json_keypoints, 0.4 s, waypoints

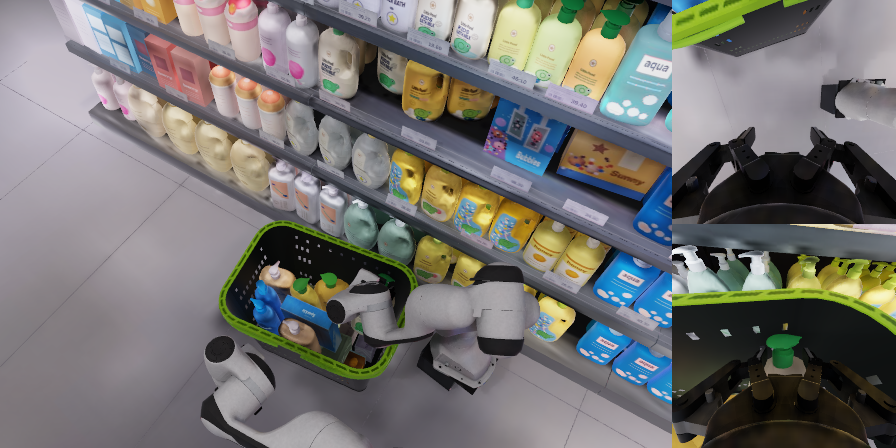R 278 -268 325, 3 -76 -65, -99 -10 7, 55. L 322 304 444, -5 2 -100, -100 3 5, 85. Camera -166 485 1991, 36 -42 -83, -76 -65 0
{"right": {"points": [275.0, -177.0, 403.8, 315.8, -263.8, 322.4, 241.2, -271.5, 327.9]}, "left": {"points": [327.7, 301.6, 564.0, 269.4, 305.6, 446.7, 374.2, 302.1, 441.5]}}

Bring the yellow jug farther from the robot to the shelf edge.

{"right": {"points": [276.4, -173.8, 403.1, 327.4, -259.1, 320.8, 233.4, -268.7, 326.9]}, "left": {"points": [327.7, 301.6, 563.9, 269.4, 305.6, 446.7, 374.2, 302.1, 441.5]}}
